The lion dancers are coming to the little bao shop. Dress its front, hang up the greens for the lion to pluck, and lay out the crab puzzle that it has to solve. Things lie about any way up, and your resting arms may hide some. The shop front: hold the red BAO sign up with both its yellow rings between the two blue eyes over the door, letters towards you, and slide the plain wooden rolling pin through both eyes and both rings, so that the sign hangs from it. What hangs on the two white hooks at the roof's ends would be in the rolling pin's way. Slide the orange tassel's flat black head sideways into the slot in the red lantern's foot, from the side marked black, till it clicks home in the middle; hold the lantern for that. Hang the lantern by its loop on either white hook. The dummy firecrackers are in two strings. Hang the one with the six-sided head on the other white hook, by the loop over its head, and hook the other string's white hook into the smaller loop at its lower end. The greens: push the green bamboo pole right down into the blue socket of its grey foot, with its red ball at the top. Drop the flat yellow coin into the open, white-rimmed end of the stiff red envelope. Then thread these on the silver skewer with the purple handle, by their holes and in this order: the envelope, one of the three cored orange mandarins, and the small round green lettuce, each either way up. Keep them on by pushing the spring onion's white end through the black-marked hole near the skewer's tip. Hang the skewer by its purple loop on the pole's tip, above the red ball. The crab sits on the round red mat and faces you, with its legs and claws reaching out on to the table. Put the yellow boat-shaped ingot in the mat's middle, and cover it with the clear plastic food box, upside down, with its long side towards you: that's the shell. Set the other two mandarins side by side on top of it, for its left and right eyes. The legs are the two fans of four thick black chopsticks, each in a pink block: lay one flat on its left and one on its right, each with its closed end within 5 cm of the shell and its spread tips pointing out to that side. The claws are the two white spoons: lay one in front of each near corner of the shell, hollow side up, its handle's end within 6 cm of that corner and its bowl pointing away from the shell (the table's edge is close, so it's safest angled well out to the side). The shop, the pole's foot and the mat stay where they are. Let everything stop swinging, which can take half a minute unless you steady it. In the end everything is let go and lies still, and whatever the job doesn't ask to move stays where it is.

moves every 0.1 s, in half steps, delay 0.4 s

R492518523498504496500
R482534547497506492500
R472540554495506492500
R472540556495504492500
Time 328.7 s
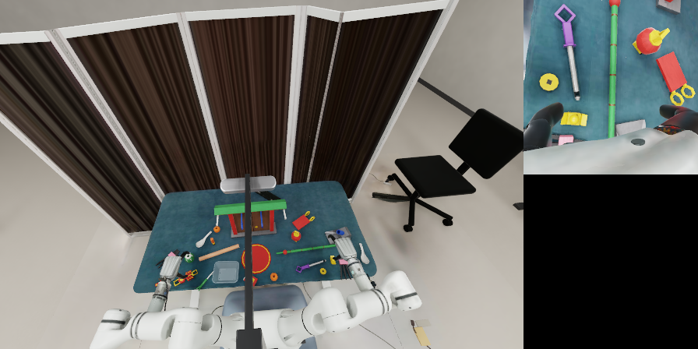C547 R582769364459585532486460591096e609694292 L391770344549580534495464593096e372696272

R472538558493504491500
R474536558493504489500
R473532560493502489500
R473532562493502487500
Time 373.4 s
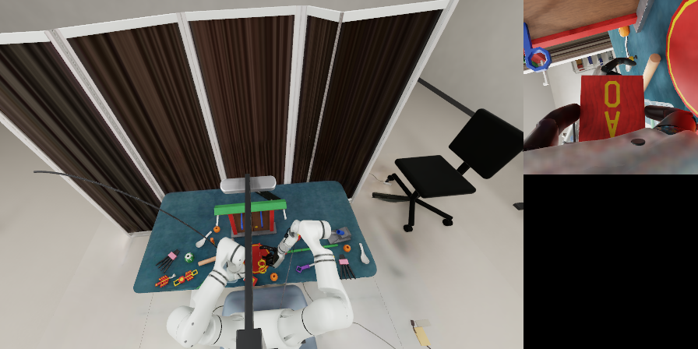C547 R487780363408515537504596472065e544676340 L442799370517598491468515594079e466690326

L516518521
L514520521
L511524513
L506524504
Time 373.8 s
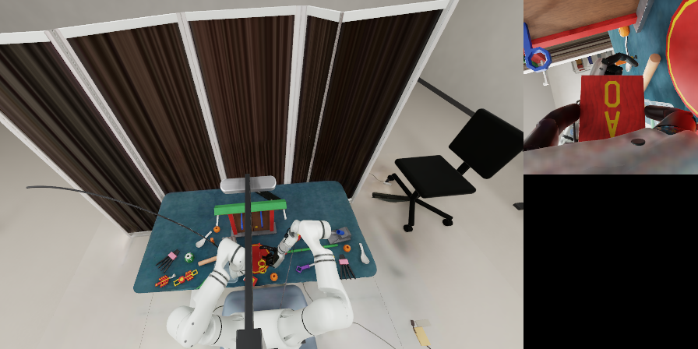C547 R487780363408515537504596472065e544676340 L445801375516598490468514594041e466692325

L502522500
L502512502
L502510500
L502512500e485510507
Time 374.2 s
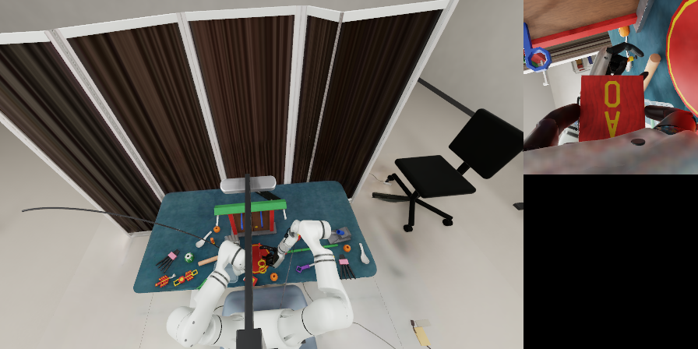C547 R487780363408515537504596472065e544676340 L448805378516598490468514594041e466696325

L500514500e483510507
L502512502
L504510502
L504510498
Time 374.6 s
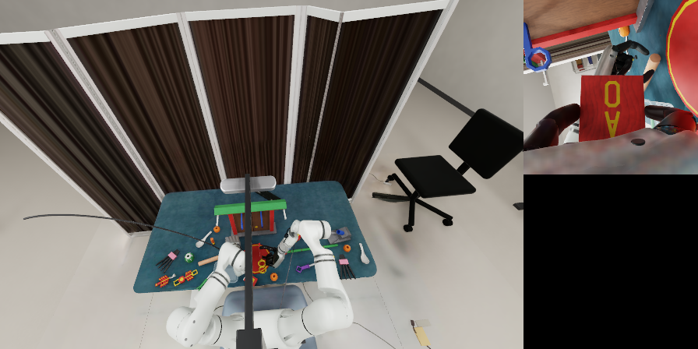C547 R487780363408515537504596472065e544676340 L448808378516598490468515594041e466699325

L502504500
hold
hold
hold
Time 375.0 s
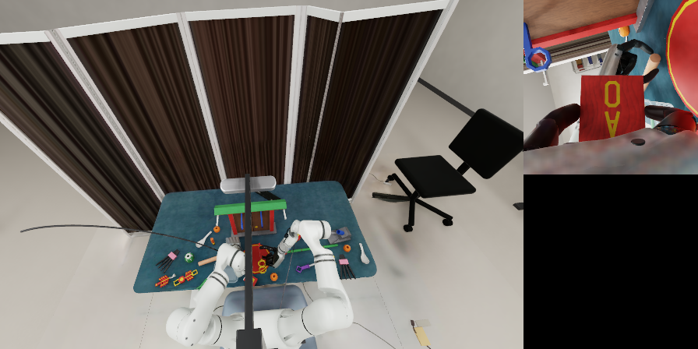C547 R487780363408515537504596472065e544676340 L448810378516598490468515594041e464701325

L500500502500500500460
L500500502500500500460
L500500500500500500481
L500500500500500500481
L500500500500500500481
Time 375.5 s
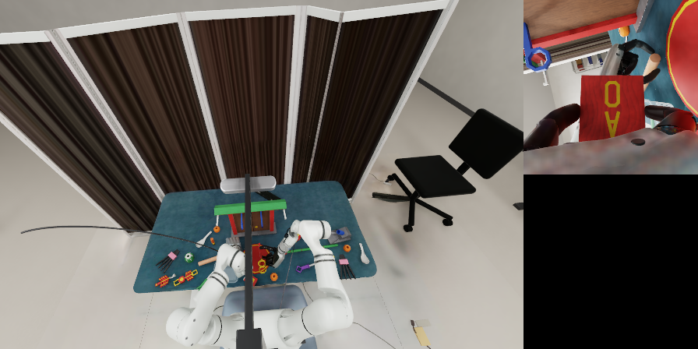C547 R487780363408515537504596472065e544676340 L448810378516598490468515594032e464701325

L500486500
L500474500
L502452504
L502436506
L503454508
L506482506
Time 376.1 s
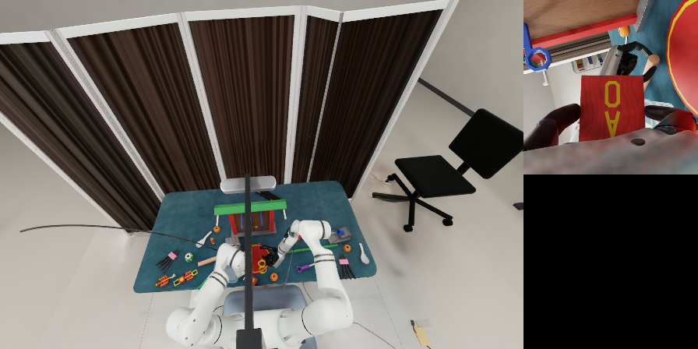C547 R487780363408515537504596472065e544676340 L448809378516598490468515593023e464700325

hold
hold
hold
R513496509496506506490 L475488492492494501490
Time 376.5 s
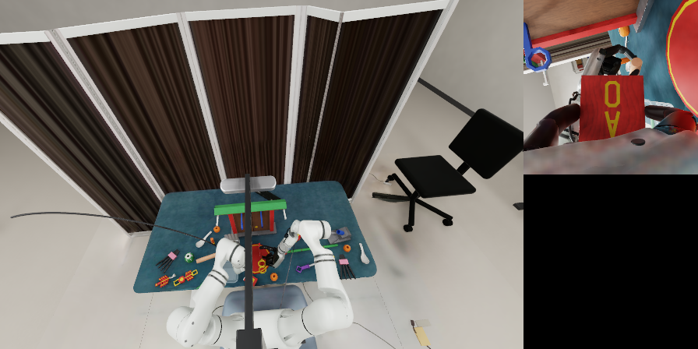C547 R487780363408515537504596472065e545676340 L448800379517598490468515593023e465691326

R525492518493514514490 L447478484486486503490
R532492524493518516490 L431470485486482503490
R519494517493512512490 L453480488490488503490
R515494517493512512490 L455480491490486501490
R515492519491514515490 L445476486486480501490
R521494520489516515490 L429470487486476501490
